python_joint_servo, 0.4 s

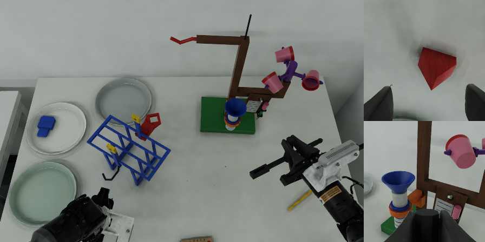R joints -22 72 -19 -60 -60 34, 318 -249 226, 89 44 -10, 44 -90 3, 16. L joints -38 72 -34 12 51 58, 180 212 77, 19 12 -97, -96 25 -16, 53. Camera -12 5 912, 50 0 -87, 0 -100 0
right.servo_j([-0.388, 1.253, -0.334, -1.039, -1.056, 0.596])
right.gripper.move(0.016)
left.servo_j([-0.670, 1.258, -0.590, 0.213, 0.893, 1.004])
left.gripper.move(0.053)

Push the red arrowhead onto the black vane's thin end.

right.gripper.move(0.001)
left.servo_j([-0.742, 1.369, -0.624, 0.262, 0.944, 1.159])
left.gripper.move(0.054)
